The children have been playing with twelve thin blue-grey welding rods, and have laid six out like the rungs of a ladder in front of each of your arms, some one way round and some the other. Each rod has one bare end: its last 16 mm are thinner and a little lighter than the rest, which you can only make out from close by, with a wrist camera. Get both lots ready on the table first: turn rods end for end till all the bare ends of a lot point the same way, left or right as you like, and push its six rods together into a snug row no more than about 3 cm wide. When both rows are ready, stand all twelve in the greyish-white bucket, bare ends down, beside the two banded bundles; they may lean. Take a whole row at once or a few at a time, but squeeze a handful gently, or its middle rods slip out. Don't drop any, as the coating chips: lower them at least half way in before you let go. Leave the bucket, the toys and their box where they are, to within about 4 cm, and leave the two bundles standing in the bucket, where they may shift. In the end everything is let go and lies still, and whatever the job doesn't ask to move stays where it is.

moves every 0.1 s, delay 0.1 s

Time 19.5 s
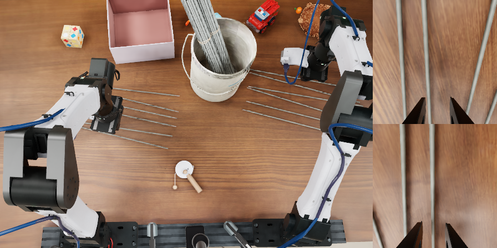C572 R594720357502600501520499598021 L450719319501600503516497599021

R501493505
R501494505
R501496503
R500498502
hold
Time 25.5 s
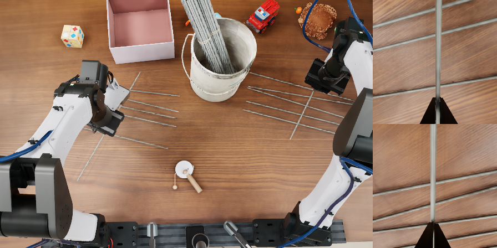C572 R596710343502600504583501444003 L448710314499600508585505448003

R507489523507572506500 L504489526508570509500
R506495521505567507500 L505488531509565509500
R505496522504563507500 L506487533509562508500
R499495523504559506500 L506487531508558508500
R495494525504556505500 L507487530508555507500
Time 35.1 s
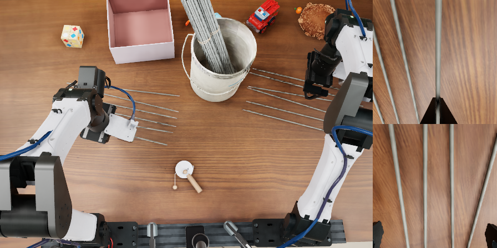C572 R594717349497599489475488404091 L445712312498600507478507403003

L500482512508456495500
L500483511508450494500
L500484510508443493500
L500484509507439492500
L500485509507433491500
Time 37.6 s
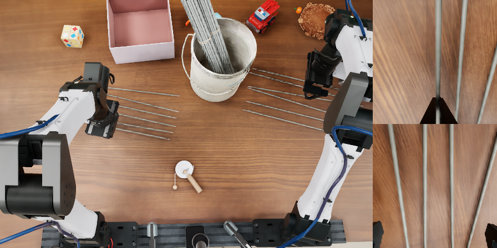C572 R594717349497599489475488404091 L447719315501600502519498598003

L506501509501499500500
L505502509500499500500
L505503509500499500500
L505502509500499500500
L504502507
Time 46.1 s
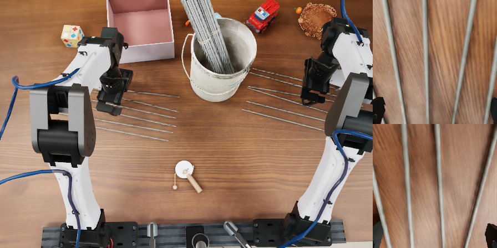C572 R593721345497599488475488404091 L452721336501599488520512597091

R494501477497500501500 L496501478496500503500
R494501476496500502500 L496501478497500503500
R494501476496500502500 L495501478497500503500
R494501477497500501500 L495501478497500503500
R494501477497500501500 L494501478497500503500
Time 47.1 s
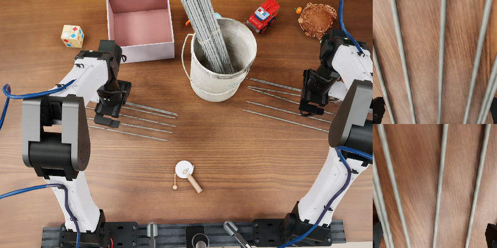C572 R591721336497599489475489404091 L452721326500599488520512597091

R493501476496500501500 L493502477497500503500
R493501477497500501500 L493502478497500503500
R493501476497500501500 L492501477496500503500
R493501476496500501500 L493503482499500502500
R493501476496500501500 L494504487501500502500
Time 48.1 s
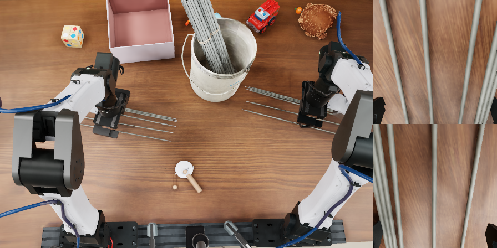C572 R589721328498600490475490404092 L451722322501600497520503598091

R496506490504500499500 L495506493501499500500
R496506490503500499500 L495505493
R496506491502500499500 L495505493
R497506491502500500500 L495505493
R497506492 L495505493
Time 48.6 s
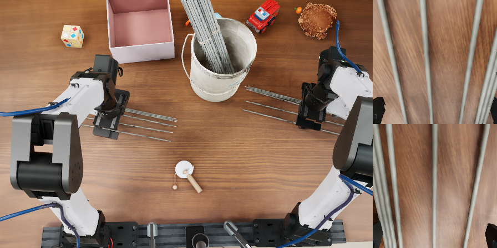C572 R589722328500600498475498403092 L451722322502600499520500598091

R496505492 L495505493
R496505492 L495505493
R497505492 L495505493
R497505492 L495505493
R496505492 L495505493
R497505492 L495505493
R497505492 L495505493
R496505492 L495505493
R496505492 L495505493
R497505492 L495505493
R496505492 L495505493
R497505492 L495505493
R497505492 L495505493
R497505496 L496505497
R499505500 L497505501
R499505500499500500495 L497505501499499502495
R498505500499500500495 L497505501499499502495
R498505499499500500490 L497505501499499501490
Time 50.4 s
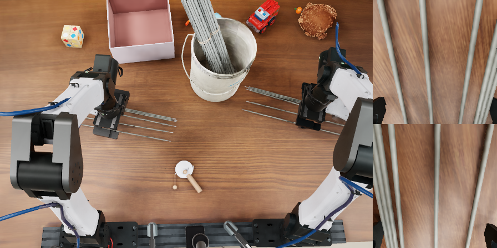C572 R589722328500600500475500403089 L451723322502600499520500598089

R498504498499500500490 L497505501499500501490
R498505498499500500490 L497505501499500501490
R498504498499500500490 L497505500499499501490
R498504497499500501490 L497505500499499501490
R499504497499500500490 L497505500499499501490
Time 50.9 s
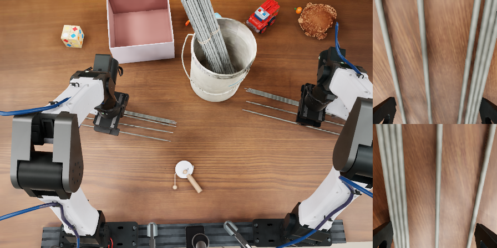C572 R589722328500600500475500403071 L451723322502600499520500598070

R498505497499500500490 L497505500499499501490
R498505497499500500490 L497505500499499501490
R498505497499500500490 L497505499499499501490
R498505497499500501490 L497505499499499501490
R499504497499500501490 L497505499499499501490
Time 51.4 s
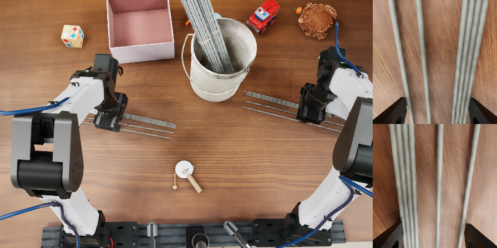C572 R589722329500600500475500403053 L451723322502600499520500598052

R499505496499500501490 L497505499499499501490
R499504497499500500490 L497505499499499501490
R499505496499500500490 L496504499499499501490
R499504496499500501490 L497504498499499501490
R499505496499500501490 L497504498499499501490
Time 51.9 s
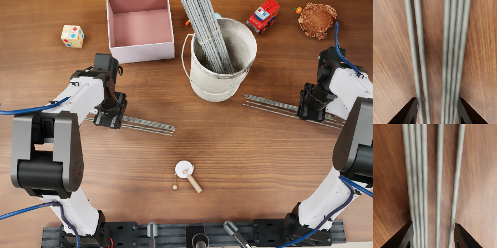C572 R589722329500600500475500403035 L451723322502600499520500598033

R499505497499500500490 L497504498499500501490
R498504497499500500490 L497504498499500501490
R499504497499500501490 L497504498499500501490
R499505497499500500490 L497504498499499501490
R499504497499500500490 L497504498499499501490
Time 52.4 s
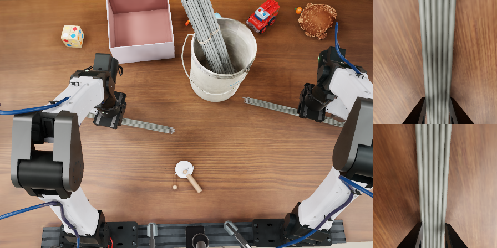C572 R589722329500600500475500403021 L451723322502600499520500598020

R499504497499500501490 L497504498499500501491
R499505497499500501495 L497504498499500501495
R499505497499500501495 L497504498499500501491
R499505497499500501495 L497504498499499501495
R499504497499500500505 L497504498499500501492
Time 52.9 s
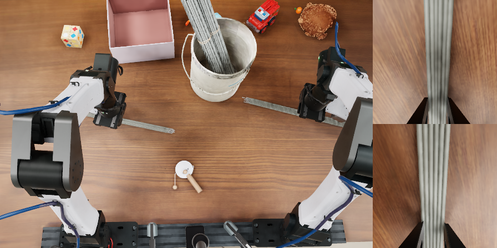C572 R589722329500600500475500403019 L451723322502600499520500598016

R499505497 L497504498499500501495
R499504497 L497504498499500501495
R499505497 L497504498499499501505
R499505497 L497504498
R499504496 L497504497
R499504497 L497504497
R499504497 L497504497
R499505496 L497504497
R499504497 L497504497
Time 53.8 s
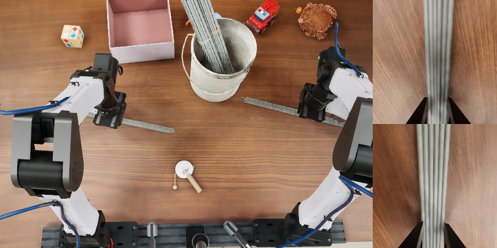C572 R589722329500600500475500403019 L451722323502600500520500598017

R499505496 L497504497
R499505496 L497504497498500502505
R499505496 L497504497
R499504496 L497504497
R499505496 L497504497
R499505496 L497504496
R500497500501500500514 L498497501501500501514
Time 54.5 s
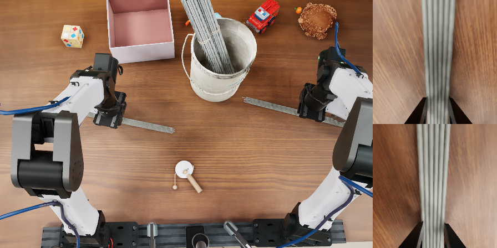C572 R589722329500600500475500403019 L451722323502600500520500598018

R501489504503500499507 L500489505503500500508
R501483505505500499512 L500482507506500500512
R501476507507500498507 L500476509508500499507
R506477506508500502515 L495476510507500496515
R511477504508500506510 L490478510505500493511
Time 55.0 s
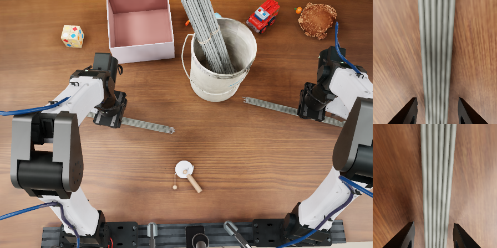C572 R589722329500600501475501403038 L451722323503600501520498598038

R515479502509499511513 L483481511503501488513
R520479502510498515509 L482481515502502485508
R519479502510497517505 L482483519502503483500
R518480504510495519500 L484488518501505482500
R516481509511495517500 L487489516502505484500
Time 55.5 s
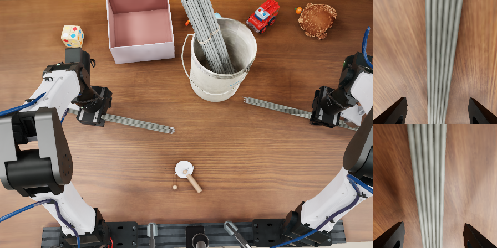C572 R596721326486599504472500404053 L443719324518598497517500599053

R514485510511495516500 L489488516503505485500
R505491508508496511500 L495491513503504490500
R501495508506496508500 L499496510502503494500
R498496507504497505500 L503499507501502496500
R500497506503499504500 L502499506
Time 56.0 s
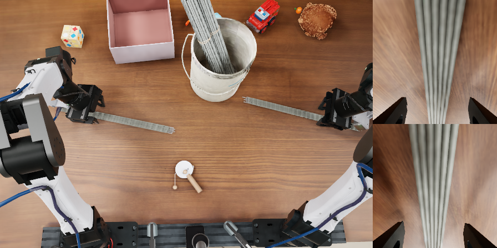C572 R600722326470595507475499403053 L439722325532594492520502598053

R501497505502499503500 L501498507501501498500
R501500503501500503500 L500500505
R500503501500500503500 L500503504499500499500
R500506499499500503500 L500505502
R500506499 L500505501
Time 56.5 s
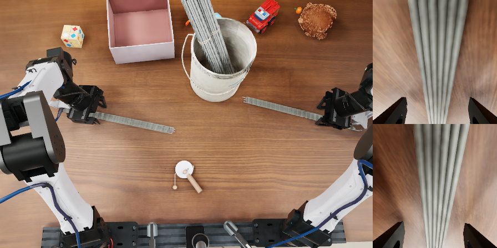C572 R599722327467594508475499403053 L440722325535593491520502598053

R500506498 L499505500
R500505497 L499505500
R501505497 L499505500
R501506497 L499505500
R501506497 L499505500
R501506497 L499505500
R501506496 L499505500
R501505497 L499505500
R501506497 L499505500
R501506497 L499505500
R501505497 L499505500
R501506496 L499505500
R501506497498500500495 L499505500498501501495
R501505496498500500495 L499505500498501501495
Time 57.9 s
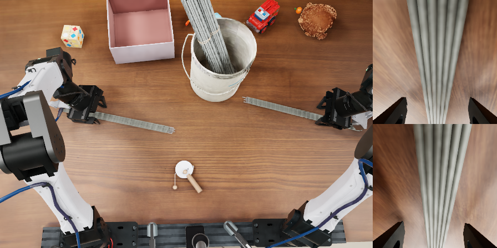C572 R599722327466594508475499403053 L440722326535593491520502598052

R501506496497500500492 L499505499498501501492
R501506495497500500492 L499505499498500501492
R501505495497500500492 L499505498498500501492
R501506494497500500492 L498505497498500502492
R502505495497500500492 L498505497497501502492
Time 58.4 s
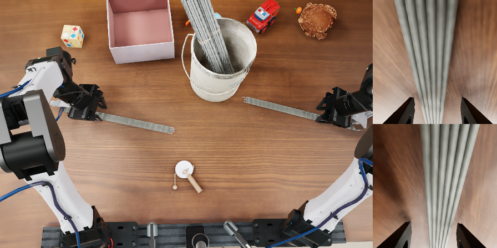C572 R599722328465593509475500403040 L440722326537593492520501598038

R502505494497500500492 L498505496497501502492
R502506495497500499492 L497505497497501503492
R502506495497500499492 L496505497498501503492
R502505494497500499492 L496505497498501503492
R502505493497500499492 L496505496497501504492
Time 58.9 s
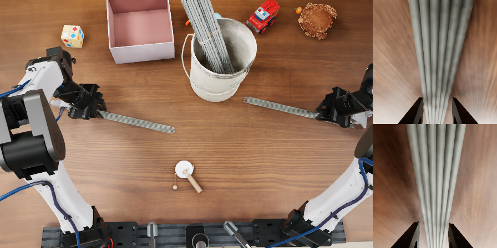C572 R599722328465593509475500403025 L441722327538592492520500598023

R502506493497500499492 L496505496497501504492
R502506493497500499492 L495505496497500504492
R502506493497500499495 L495505497498500504495
R502506493496500499495 L495505496498501504506
R506487496500499497506 L496486498501501504500
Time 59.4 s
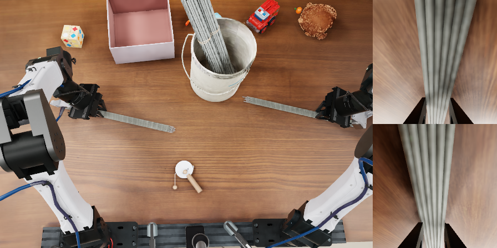C572 R599722328465593509475500403020 L441722327538592492520500598020

R511468498504498495500 L496468501504501504500
R513452502508495492500 L498450506509503505500
R515436510514491488500 L501433514516505505500
R516426519520487486500 L506426522522509505500
R513426522522484485500 L512428525524512505500
